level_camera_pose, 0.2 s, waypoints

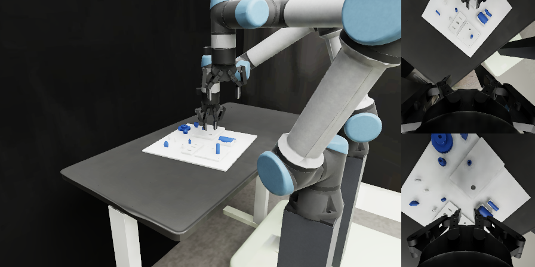R 41 440 1210, 0 100 0, 97 0 25, 33. L 74 239 931, 3 100 -3, 98 -2 22, 85. Camera 527, 0 37 93, 100 0 0
R510610552500600500597500525033 L519560483503600497598498522085

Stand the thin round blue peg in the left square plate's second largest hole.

R509610559500600500596500528033
